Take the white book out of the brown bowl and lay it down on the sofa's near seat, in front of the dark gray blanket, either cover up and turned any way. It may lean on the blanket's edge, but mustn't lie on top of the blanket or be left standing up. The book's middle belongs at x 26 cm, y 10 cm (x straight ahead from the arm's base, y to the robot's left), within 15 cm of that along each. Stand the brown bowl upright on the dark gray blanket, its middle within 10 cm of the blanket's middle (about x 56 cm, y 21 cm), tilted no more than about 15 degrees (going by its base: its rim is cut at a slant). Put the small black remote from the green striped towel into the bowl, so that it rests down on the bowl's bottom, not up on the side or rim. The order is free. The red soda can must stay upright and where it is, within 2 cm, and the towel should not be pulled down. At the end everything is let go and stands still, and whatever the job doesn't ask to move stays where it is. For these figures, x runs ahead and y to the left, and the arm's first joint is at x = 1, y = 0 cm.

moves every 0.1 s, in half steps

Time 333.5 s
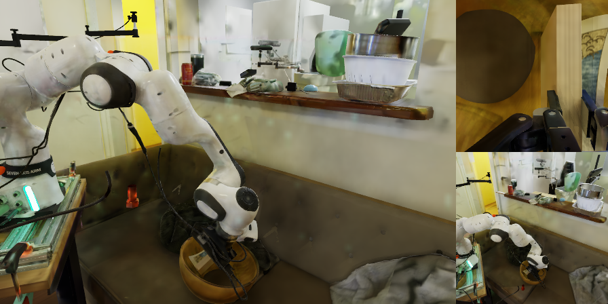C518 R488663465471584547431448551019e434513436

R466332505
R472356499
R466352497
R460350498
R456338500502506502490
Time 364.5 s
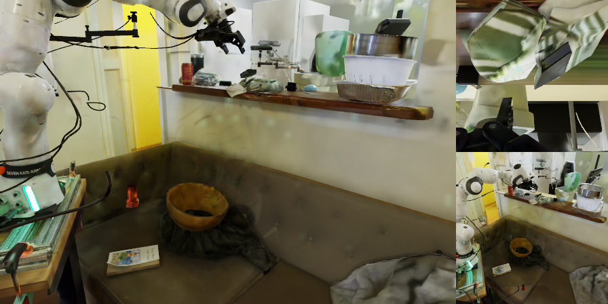C518 R511501590546573550425501567088e386458487

R503496508498492502500
R499496506498492504500
R499498506500494504500
R501500506
R502504504
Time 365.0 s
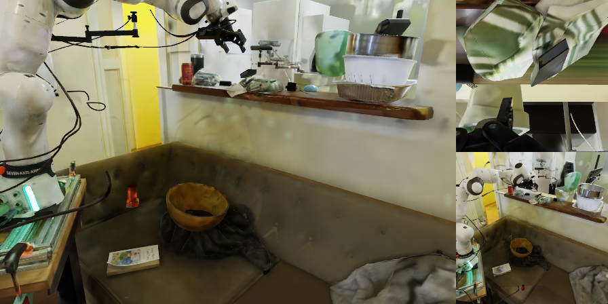C518 R511500591543574552423500564088e387459488

R500504502
hold
hold
hold
hold
R513520513500506500492
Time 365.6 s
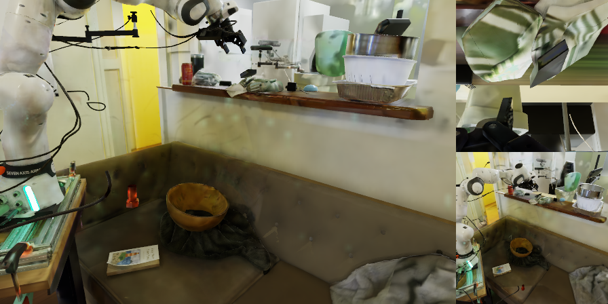C518 R511500591543574552423500564087e388460489

R527542530500510500492
R538558541500514500493
R549568552500518498492
R558570557502520496492
R559560555504522496492
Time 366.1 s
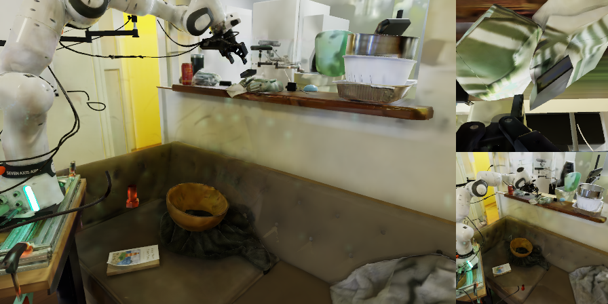C518 R515512598544576548426499568071e392466495

R561556550503520494500
R563550548503516494500
R560544545503512494500
R558538541503510494500
R543522530503508494460
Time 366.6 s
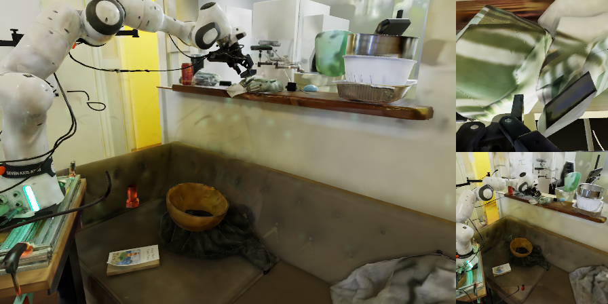C518 R523523604547576546430500572070e398478503

R528506521504508496460
R518494516504506498460
R511486511504506498460
R509488505504506498460
R506492501504506500460
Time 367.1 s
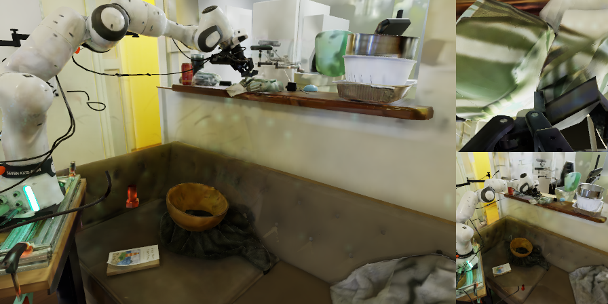C518 R525524607548575546431500572040e400482505

R506492501502504498460
R506492501502504498460
R504494500
R504496500
hold
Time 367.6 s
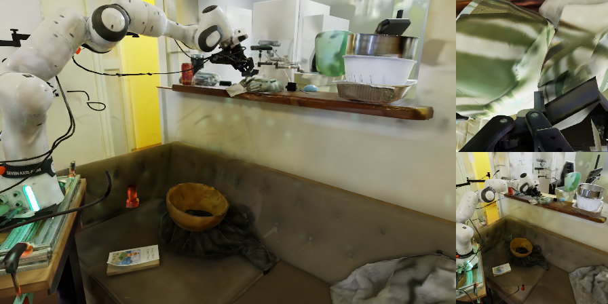C518 R526524607549574546432499574040e401482505

hold
R493470493
R485442487
R476416480
R465402473
R465428473
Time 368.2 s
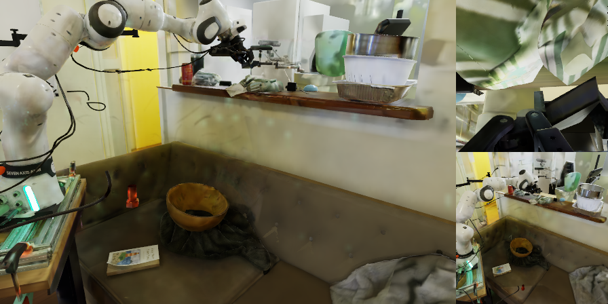C518 R525512606552572547433500574040e399480504

R469460475495498507490
R476492478495498507490
R482508482495498507490
R484514483495498507490
R484512483494498505490
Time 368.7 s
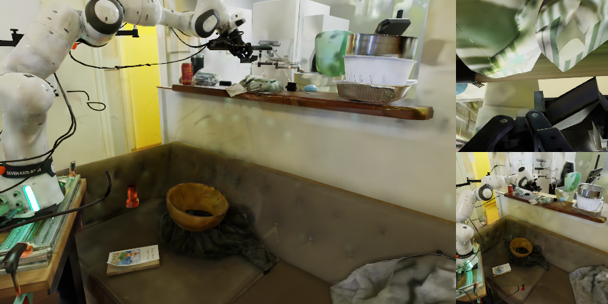C518 R524509605551572546433500574040e398477503

R485508485494498505490
R485502487
R485498493
R490496497
R494498501
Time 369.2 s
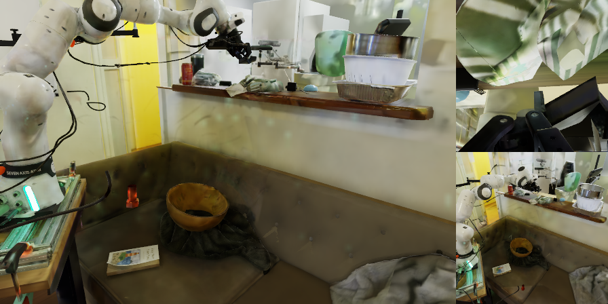C518 R522509603549574545433500574040e397475502

hold
R502502504
R504502504
R504500502
R504500502
R504500502
